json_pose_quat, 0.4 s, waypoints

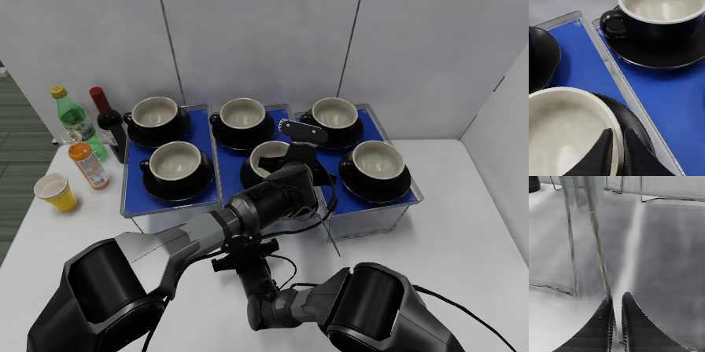R 369 73 41, 88 33 -34, 35 -94 0, 5. L 445 -59 201, 76 -14 -64, -25 -96 -9, 8. Camera 1 8 732, 61 0 -79, 0 -100 0
{"right": {"position": [0.369, 0.073, 0.041], "rotation": [0.102, -0.805, -0.144, -0.566], "gripper": 0.005}, "left": {"position": [0.445, -0.059, 0.201], "rotation": [0.012, 0.894, -0.136, 0.427], "gripper": 0.008}}

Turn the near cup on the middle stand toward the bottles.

{"right": {"rotation": [0.101, -0.805, -0.144, -0.567], "gripper": 0.000}, "left": {"position": [0.426, -0.054, 0.200], "rotation": [0.087, 0.853, -0.301, 0.417], "gripper": 0.000}}
